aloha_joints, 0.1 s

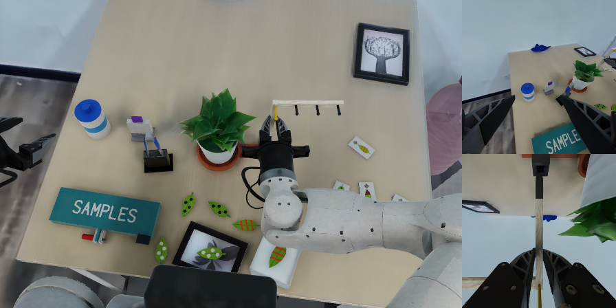R joints -16 -51 -26 -113 -109 23 72, 506 -60 187, 98 12 -17, -13 99 0, 12. L joints 129 -42 -152 -120 -39 53 -48, 356 415 285, 77 -29 -57, -34 -94 1, 80. Camera 20 -25 988, 43 6 -90, 13 -99 0
[2.251, -0.738, -2.654, -2.090, -0.683, 0.931, -0.836, 1.00, -0.279, -0.882, -0.447, -1.979, -1.900, 0.408, 1.254, 0.15]

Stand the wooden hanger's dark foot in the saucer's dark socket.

[2.251, -0.738, -2.654, -2.090, -0.683, 0.931, -0.836, 1.00, -0.281, -0.885, -0.450, -1.978, -1.904, 0.408, 1.252, 0.00]
